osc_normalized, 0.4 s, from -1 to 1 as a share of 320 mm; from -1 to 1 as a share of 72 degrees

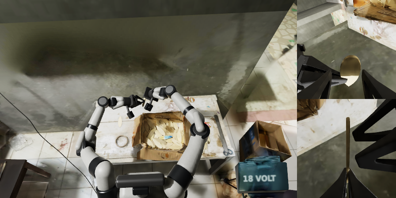R 570 -33 352, 39 45 -80, 14 84 53, 2. L 532 -1 347, 22 -86 -45, 23 50 -84, 43. Camera -128 -41 1332, 57 -1 -82, -4 -100 -2

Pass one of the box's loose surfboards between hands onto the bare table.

[0.000, 0.000, 0.000, 0.000, 0.000, 0.000, 1.00, 0.003, -0.021, -0.011, 0.000, -0.002, -0.001, 0.03]
